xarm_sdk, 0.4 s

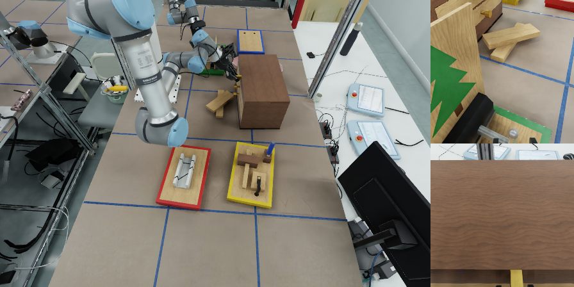R 491 -120 206, 64 5 -76, 7 -100 0, 31. L 265 232 125, 29 -65 -71, -91 -41 0, 36. Camera 415 -1131 1006, -2 57 -82, 100 5 1
right.set_servo_cartesian([491.5, -120.1, 206.4, -179.8, -40.1, 3.9])
right.set_gripper_position(296)
left.set_servo_cartesian([265.5, 231.5, 124.6, 179.7, -45.1, -65.7])
left.set_gripper_position(349)

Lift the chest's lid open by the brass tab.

right.set_servo_cartesian([494.3, -121.1, 206.6, -179.7, -40.1, 3.8])
right.set_gripper_position(262)
left.set_servo_cartesian([265.4, 231.6, 124.4, 179.7, -45.2, -65.7])
left.set_gripper_position(352)
